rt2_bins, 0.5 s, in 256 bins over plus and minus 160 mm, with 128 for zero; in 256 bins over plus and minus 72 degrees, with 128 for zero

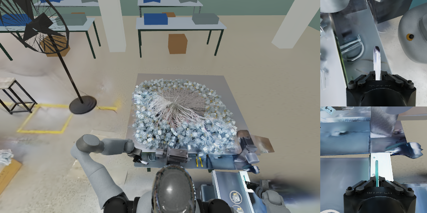R 277 -642 28, 59 -4 -81, -7 -100 0, 7. L 432 193 -4, 3 -29 -96, -95 30 -12, 14. Camera -129 46 1280, 69 0 -72, 2 -100 2

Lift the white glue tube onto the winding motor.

0 155 144 142 126 132 128 255 93 58 190 112 129 135 255
